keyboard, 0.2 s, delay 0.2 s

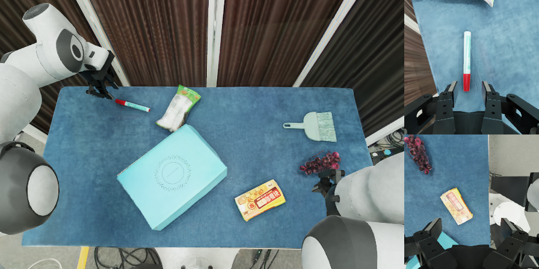R 244 559 41, -1 100 -2, -7 -3 -100, 85. L -324 761 465, 22 97 -7, -28 -1 -96, 36. Camera 868, -1 93 36, 100 1 0

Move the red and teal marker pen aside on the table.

-
